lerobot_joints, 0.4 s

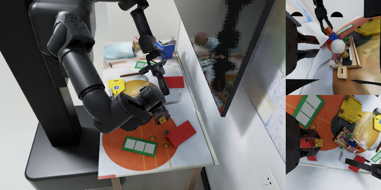R joints -52 -61 98 -114 1 29 28, 369 -169 85, 24 29 -93, 91 28 32, 36. L joints -73 40 -124 -86 -69 4 16, 420 15 109, 25 -83 -51, 53 55 -65, 22. Camera 194 -895 1032, 7 70 -71, 100 -9 0
{"right_j1.pos": -52.5, "right_j2.pos": -61.4, "right_j3.pos": 97.7, "right_j4.pos": -114.0, "right_j5.pos": 1.3, "right_j6.pos": 29.1, "right_j7.pos": 27.5, "right_grip.pos": 33, "left_j1.pos": -72.7, "left_j2.pos": 39.9, "left_j3.pos": -124.2, "left_j4.pos": -86.1, "left_j5.pos": -69.3, "left_j6.pos": 3.5, "left_j7.pos": 15.7, "left_grip.pos": 20}

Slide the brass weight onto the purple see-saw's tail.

{"right_j1.pos": -42.7, "right_j2.pos": -60.9, "right_j3.pos": 87.9, "right_j4.pos": -117.2, "right_j5.pos": -13.8, "right_j6.pos": 34.1, "right_j7.pos": 20.4, "right_grip.pos": 0, "left_j1.pos": -72.7, "left_j2.pos": 39.9, "left_j3.pos": -124.2, "left_j4.pos": -86.1, "left_j5.pos": -69.3, "left_j6.pos": 3.5, "left_j7.pos": 15.7, "left_grip.pos": 21}
